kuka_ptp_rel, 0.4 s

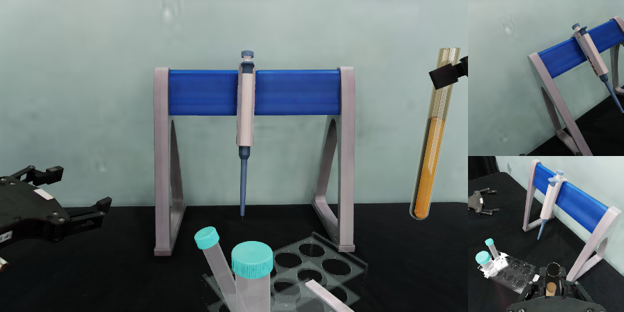R joints 49 48 -37 -81 39 33 47, 579 -162 268, 49 73 -47, 83 -55 0, 18. L joints -12 36 26 -81 -15 -7 1, 596 232 133, 95 -31 -7, -31 -87 -38, 69. Camera 275 39 275, 96 2 -29, 2 -100 0

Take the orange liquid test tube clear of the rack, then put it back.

R: PTP_REL {A1 0.15, A2 -5.69, A3 -1.12, A4 -3.52, A5 -0.34, A6 4.48, A7 -6.80}
R: GRIP(0.0)
